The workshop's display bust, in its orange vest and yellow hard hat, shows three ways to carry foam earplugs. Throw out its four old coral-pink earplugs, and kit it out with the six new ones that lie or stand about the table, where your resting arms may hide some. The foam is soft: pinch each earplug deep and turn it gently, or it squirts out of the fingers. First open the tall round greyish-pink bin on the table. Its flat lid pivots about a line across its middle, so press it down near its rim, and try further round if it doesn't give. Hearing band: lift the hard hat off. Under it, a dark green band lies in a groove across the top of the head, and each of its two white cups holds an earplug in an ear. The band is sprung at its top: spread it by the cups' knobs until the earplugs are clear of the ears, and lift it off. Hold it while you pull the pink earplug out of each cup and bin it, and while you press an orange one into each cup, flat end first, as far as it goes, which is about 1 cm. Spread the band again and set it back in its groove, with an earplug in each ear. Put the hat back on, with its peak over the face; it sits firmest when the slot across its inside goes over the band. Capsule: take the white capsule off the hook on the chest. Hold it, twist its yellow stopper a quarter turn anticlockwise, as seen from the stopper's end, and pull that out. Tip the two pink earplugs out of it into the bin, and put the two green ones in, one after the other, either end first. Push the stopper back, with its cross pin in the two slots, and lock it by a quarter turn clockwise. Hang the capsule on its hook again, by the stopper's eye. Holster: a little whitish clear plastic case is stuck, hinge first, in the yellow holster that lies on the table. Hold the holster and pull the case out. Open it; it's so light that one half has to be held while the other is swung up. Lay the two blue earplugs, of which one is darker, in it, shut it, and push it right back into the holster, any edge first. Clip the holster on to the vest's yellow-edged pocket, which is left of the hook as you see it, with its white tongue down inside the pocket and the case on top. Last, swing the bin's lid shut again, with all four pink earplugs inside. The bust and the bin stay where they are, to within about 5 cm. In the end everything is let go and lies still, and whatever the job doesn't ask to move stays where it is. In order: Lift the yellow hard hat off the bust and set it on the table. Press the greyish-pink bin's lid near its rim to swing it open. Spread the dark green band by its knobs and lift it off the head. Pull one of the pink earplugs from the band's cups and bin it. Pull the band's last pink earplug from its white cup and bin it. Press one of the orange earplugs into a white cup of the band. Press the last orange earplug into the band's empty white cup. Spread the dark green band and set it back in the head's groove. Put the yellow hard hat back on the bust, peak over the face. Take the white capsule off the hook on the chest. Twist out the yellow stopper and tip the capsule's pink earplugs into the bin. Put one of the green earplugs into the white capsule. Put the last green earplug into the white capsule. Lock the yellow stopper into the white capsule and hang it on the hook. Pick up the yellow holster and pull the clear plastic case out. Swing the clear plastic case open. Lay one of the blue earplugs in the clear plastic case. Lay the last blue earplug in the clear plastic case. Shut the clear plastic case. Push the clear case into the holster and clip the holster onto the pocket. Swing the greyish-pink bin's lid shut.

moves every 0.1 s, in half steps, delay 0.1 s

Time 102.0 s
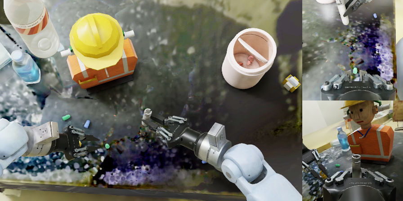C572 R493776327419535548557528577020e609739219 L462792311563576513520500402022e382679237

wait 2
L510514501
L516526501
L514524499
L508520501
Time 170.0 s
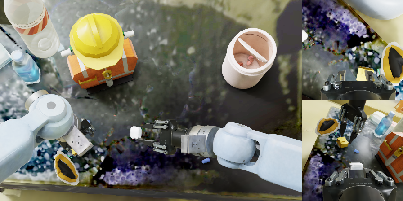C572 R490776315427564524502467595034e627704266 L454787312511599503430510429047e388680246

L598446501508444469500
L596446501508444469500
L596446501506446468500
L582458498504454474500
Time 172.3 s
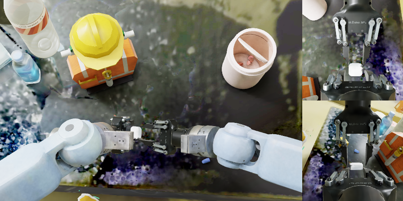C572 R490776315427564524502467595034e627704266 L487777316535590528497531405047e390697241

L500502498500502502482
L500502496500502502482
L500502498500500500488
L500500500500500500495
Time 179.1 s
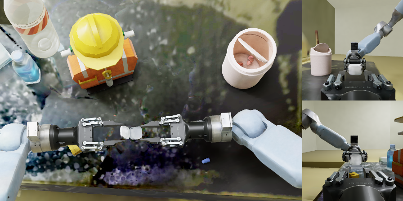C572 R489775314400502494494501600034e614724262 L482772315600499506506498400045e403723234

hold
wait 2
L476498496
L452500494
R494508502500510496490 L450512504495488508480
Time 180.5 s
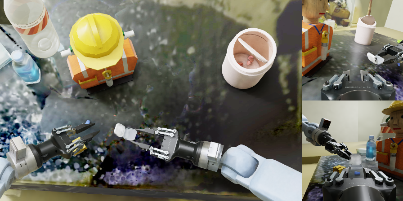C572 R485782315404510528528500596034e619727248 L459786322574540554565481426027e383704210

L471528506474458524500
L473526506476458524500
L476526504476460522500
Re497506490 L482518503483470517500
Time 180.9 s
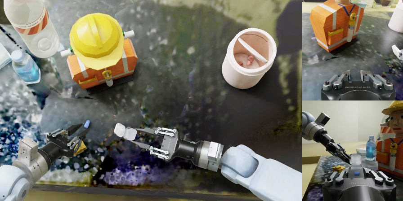C572 R485782315404510528528499596034e619727248 L449793324543564564588484456027e381701206

Re497506490 L490514505487478513500
L498510502491488507500e510520501
R500504496 L508500501e506514496
R498502498
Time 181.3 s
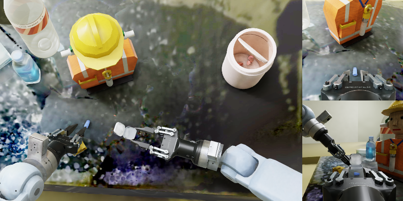C572 R484782315404510528528499596034e618728247 L448795325533570564593487466027e382704206

R498502498
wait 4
L507512511500498500500
L513522519500494500500
L513524519
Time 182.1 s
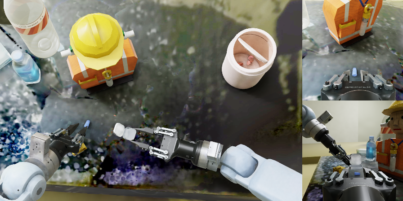C572 R484782315404510528528499596034e618728247 L449796327532570564594487467027e383706207

L507522515500496500500
L499512510
L500512504500498500495
L498516502500498500495
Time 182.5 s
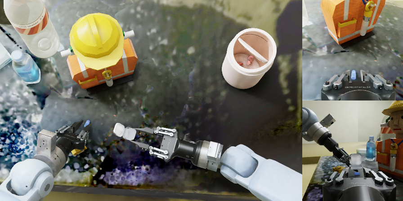C572 R484782315404510528528499596034e618728247 L450799329530570565594487469025e385710209

L500518500
L498516500
L498514500
L500514500
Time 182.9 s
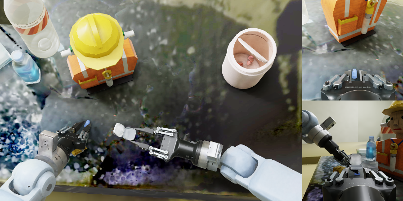C572 R484782315404510528528499596034e618728247 L450802330530570565595488470022e386711210

L500512500498500500489
L500508500498500500489
L500504500500500500487
L500502500500500500492
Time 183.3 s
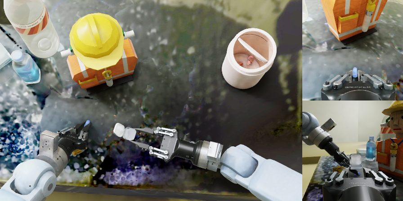C572 R484782315404510528528499596034e618728247 L451804330530570565595488470011e387712210

hold
hold
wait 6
L500474500
L502448500
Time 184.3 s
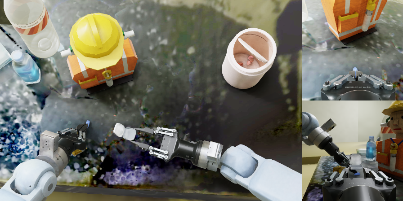C572 R484782315404510528528499596034e618728247 L451803329530570565595487470003e386711210

L512424499
L527416494502500498500
L549404486
L560392480504500496500
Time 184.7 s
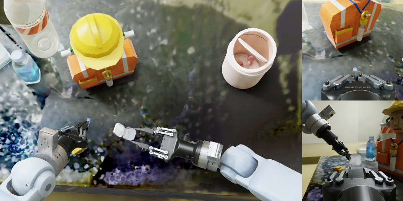C572 R484782315404510528528499596034e618728247 L454790328529571564595487471003e384707209

L576392476504502494500
L583402470502502494500
L597434467504500494500
L607464464504500494500
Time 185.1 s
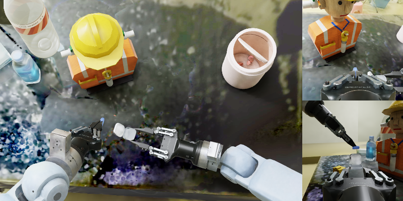C572 R484782315404510528528499596034e618728247 L468771323530569566595485472003e383706208

L587508463500502494500
L558528474
L523548486
L509554493
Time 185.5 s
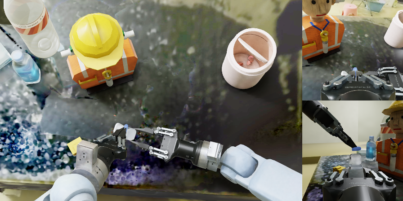C572 R484782315404510528528499596034e618728247 L483773318533566567594483471003e388714211

L498536496
L500514496
hold
hold
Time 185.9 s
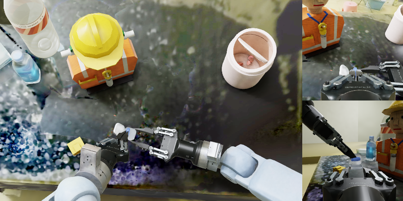C572 R484782315404510528528499596034e618728247 L483777317532567567594483472003e389716210

L496504500500498498500
L494508502
L490510503502498500500
L488510503
L492514497
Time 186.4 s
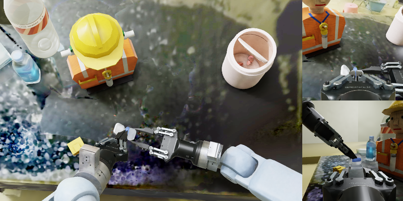C572 R484782315404510528528499596034e618728247 L482778318532566568594482472003e389716210

L496516498
L498510498
L500510498
L502510498
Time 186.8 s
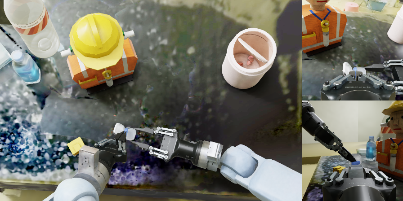C572 R484782315404510528528499596034e618728247 L482781318532566568595482473003e389716209

L502510498
L502506498
hold
L500502498500498500512
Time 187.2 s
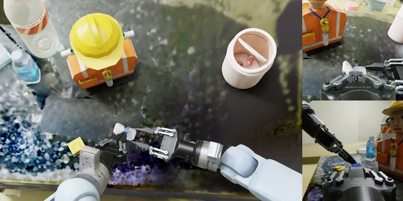C572 R484782315404510528528499596034e618728247 L482782318532566568595482473003e390716209

L500500498502498500512
L500500498500500500509
L496502500
L494502500
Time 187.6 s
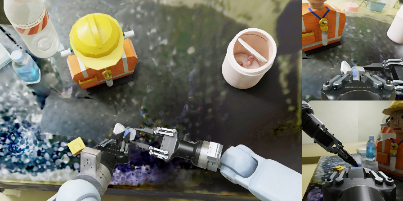C572 R484782315404510528528500596034e618728247 L483782318532566568595482473014e390717209

L494502502
L494502502
L494502502
L494502502
L494502502
L494500502
L494500502
L496500502
L496500502
L494500502
L494500500
L496500500
L496502502
L496502502
L496500502
L492482501
L488462503
L498442496504504502512
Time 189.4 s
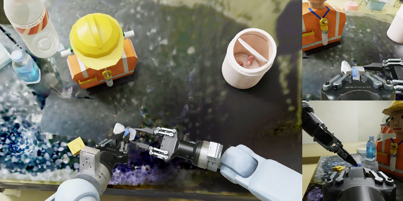C572 R484782315404510528528499596034e618728247 L482780317532567568595482473014e389716209

L517434483504508500512
R524490504 L554448448504522502508
R550478508 L582462422504532504500
R577466516 L602474401502538504500
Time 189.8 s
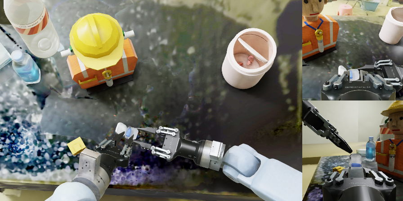C572 R488780316404510528528500596034e621726246 L486770311536566566592486463026e387712209

R587458517 L604474402504540504500
R593456519e550452474 L611492414504544504500
R591456517e544454471 L620510429504550504500
R577464514 L611546466504550506500e532516587
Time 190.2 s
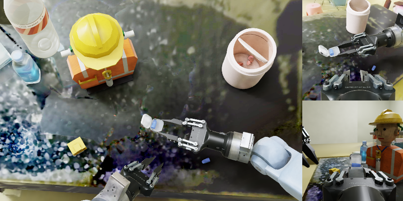C572 R506772319404510528528500596034e630716244 L508768293552567554577491437026e389713213

R563472513 L598574501503548508500e540512611
R530486502 L580592534505544510500
R508498501 L569600547505540510500
R498502496e497510488 L550590548503532508500
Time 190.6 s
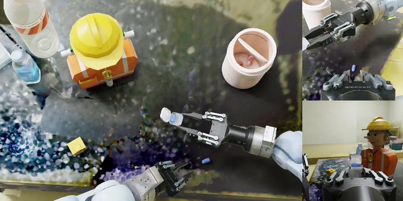C572 R516767322405510528528499596034e636709241 L530786295565569533547497412026e398717234

Re497510488 L541574539502526506500
L520540524502514504500e528490548
L505512508e508490523
hold
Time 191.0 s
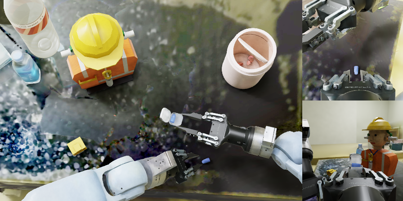C572 R516766322404510528528499596034e635710240 L535795300566570526537499407026e405717245

L504498496
L504498496
L504498498
L504498498
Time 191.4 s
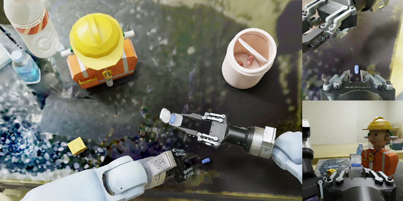C572 R516767321404510528528499596034e635711240 L535795300566570526537499407026e406717246

L502498498
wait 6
L514512503
L524522504
L524526502
L516524503
L510514503e513494519
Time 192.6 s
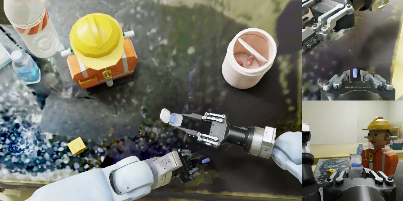C572 R516767321404510528528499596034e635711240 L539798300567570526537499407026e409718247

L504514502500498502495e507490519
L500516504500500502495
L502516500
L500516500
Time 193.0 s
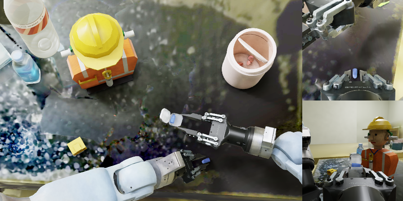C572 R516767321404510528528499596034e635711240 L540801301566570526537499407021e411718250

L502514500
L502516498e505496510
L502512498500500500490e505492512
L498508502502500502490
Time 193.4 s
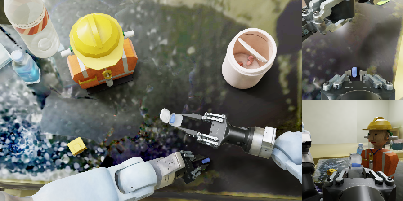C572 R516767321404510528528499596034e635711240 L541803300566570526537499407020e411718250

L498504502500500502487
L500502500500500500492
hold
hold
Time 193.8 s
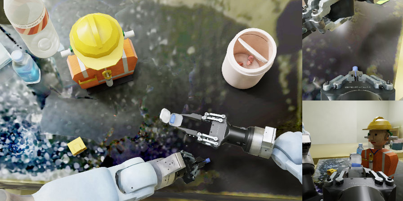C572 R516767321404510528528499596034e635711241 L541803301566570526537499407003e412717251

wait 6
R504516498488492495490 L498474500
R508534495477484490490 L496448502500498500500
R516542503471482488490 L469430516498484498500
R516548501467480487490 L444432522496472496500
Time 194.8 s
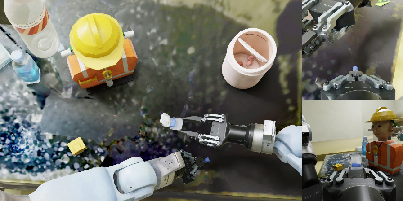C572 R517773319403519515518513597034e633711245 L538796301565571528542498409003e407715248

R518550503467478485490 L420440524496464494500
R518552505467478485490 L412444521494460494500e440480441
R515554507467478485490 L404446525492456493500e444476444
R514558505467478485490 L406442527494456494500
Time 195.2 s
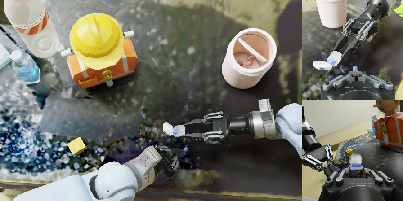C572 R520784317405530490503538593034e626716254 L518786307556570544567492426003e396712238

R476548502483490493490e449536534 L406444525494458494500
R440542499 L408444525493458491500
R421512488514510505490 L406444527494456494500
R422486492529520510490 L406444529494458496500
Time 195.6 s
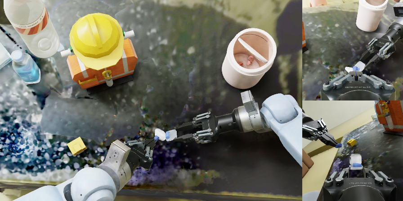C572 R510792318406532489503541591034e619722257 L497776313542571556587486453003e389708227

R425468484535522515490 L426466520494466494500
R423464480535520517490 L438486521498472496500
R425462482535520517490 L467522506498486498500
R425462486535522517490e482538442 L492542501
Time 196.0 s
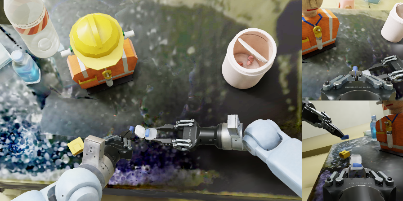C572 R498788317404524510515519597034e620725248 L485772317533571562594482470003e386706222

R433466487531520514490e476540446 L498536496
R441468489525518514490 L500514496
R468478496514510507490
R490490495
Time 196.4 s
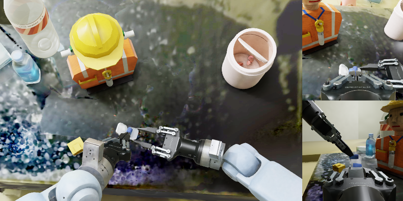C572 R485783315405512527528500596034e616732240 L484777316533572562594482471003e386707221

R502494502
R500496502
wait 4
L502506500496502498500
L504512500492504497500
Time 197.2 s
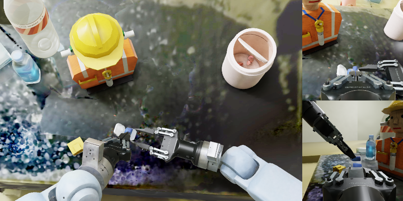C572 R484782315405511528528500596034e616732239 L485778316534572561594481470003e386707221

L500512502494502498500
L500510502
L500514500
L502512496
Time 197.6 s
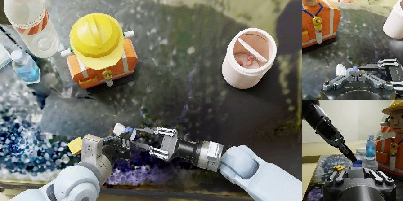C572 R484782315405511528528500596034e616732239 L485779317535573559593479470003e386707222

L504512494
L502512496
L502512496e499496508
L502508496e499494508
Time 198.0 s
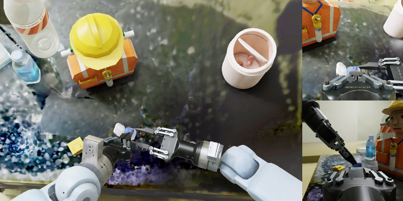C572 R484782315405511528528500596034e616732239 L485782317535573559593479470003e387707222

hold
L500500498498502500512
L500500498498502500512
L498502500500500502509
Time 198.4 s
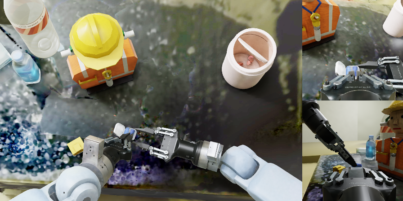C572 R484782315405511528528500596034e616732239 L486782317536573558593479469012e386706223

hold
hold
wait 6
L496480500
L492462501
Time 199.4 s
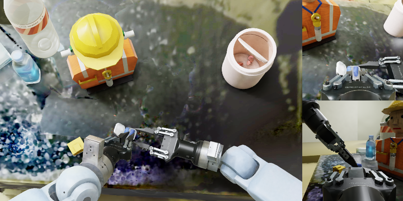C572 R485782315405512528528500596034e616732239 L485782316535574558593479470014e386706223

L496440506
L500430506
L473448514496500500486
L442474524490500501486
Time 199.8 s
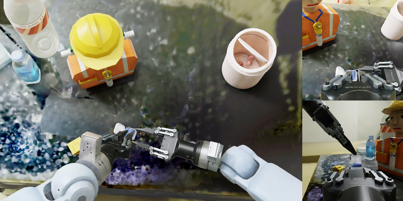C572 R485782315405512528528500596035e616732239 L484771315536575555593478469008e384702223

L425494532490498505493
L429504531490498503500
L458526521
L479544514e499492512
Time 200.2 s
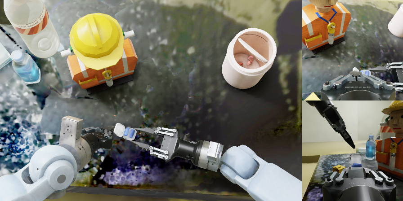C572 R485782315405512528528500596035e616732239 L473772320534579550593478471000e382697222

L502558498e505498516
L500556500
L500530502
L498510500
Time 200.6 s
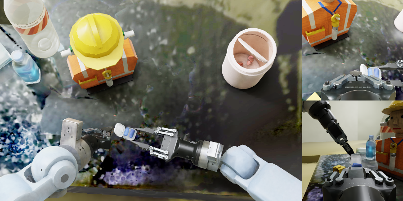C572 R485782315405512528528500596035e616732239 L472783320534580550593478472000e382697224

hold
hold
hold
hold
hold
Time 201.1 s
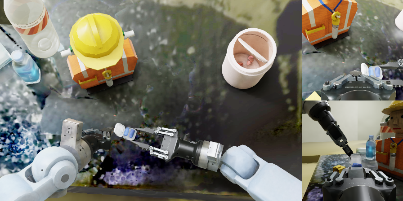C572 R485782315405512528528500596035e616732239 L472782320534580550593478472000e382698224

hold
L510492497
L521486494
L531480492
L531478492
L531482492e502490522
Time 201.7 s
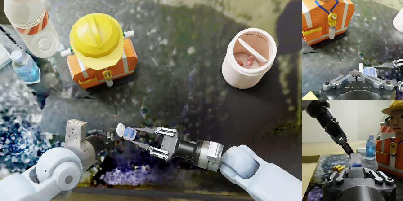C572 R485782315405512528528500596035e616732239 L476780319534580550594478472000e383698226

L533488490e504490524
L531500490
L529506490
L521510490
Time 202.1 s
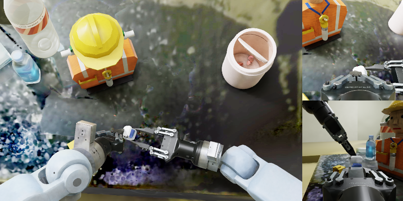C572 R485782315405512528528500596034e616732239 L481779318534579551593478472000e384698229

L515514491
L508510495
L504508494e501494508
L498486494e496484506
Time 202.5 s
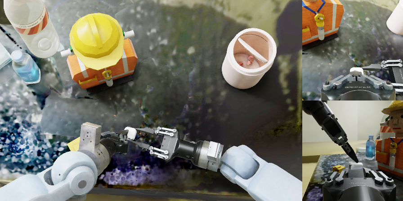C572 R485782315405512528528500596034e616732239 L483780318534579551593478472000e385698230

L492464495
L494470500
L498486504
hold
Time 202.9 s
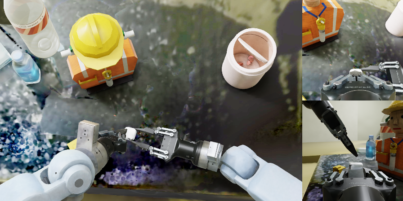C572 R484782315405511528528500596034e616732239 L482775318534579550593478472000e384696229

hold
R506496498514498495490 L473496510508512499540
R510492499529498490490 L444492524516524495540
R514490499541498485490 L399496540525530492540
R514488497549498484490 L384494547529536490535
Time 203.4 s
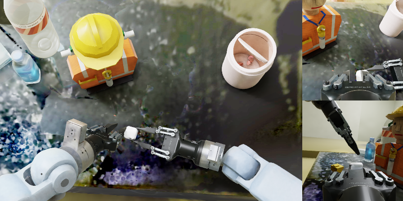C572 R486781315405512529526478594034e618731239 L475772322548570553585477453040e380691223

R514484497552498482490 L368500548529542494522
R516486495552498482490 L368502548530546496511
R516482495553498484490e512496475 L389510536525548508500
R516486495554498482490e510498473 L408518523523550520500
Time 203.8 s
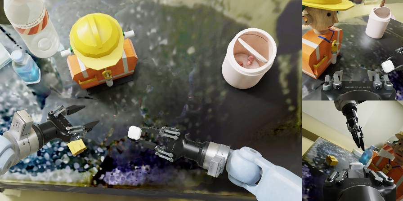C572 R489778315406513533519439577034e622728237 L453772328568559544561489422061e377686219

R516484497552498482490 L445512512520552526500e513512541
R516484499552498482490 L454518502518550531500e513510539
R516486499554500482490 L474514494516550533500
R516486497552500482490 L481516491515550537500
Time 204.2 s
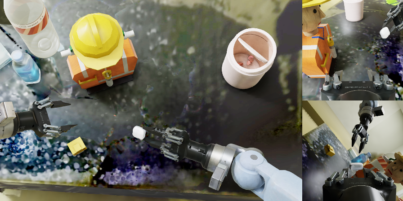C572 R492774315407512536509414551034e624727233 L444776328569567527530508405061e379686226

R516486497552498482490 L493514483515550537500
R518484499552498482490 L500518478513548539500
R514490497541500485490 L508518473513548541500
R512492497535500489490 L514516471513550541500e506494521
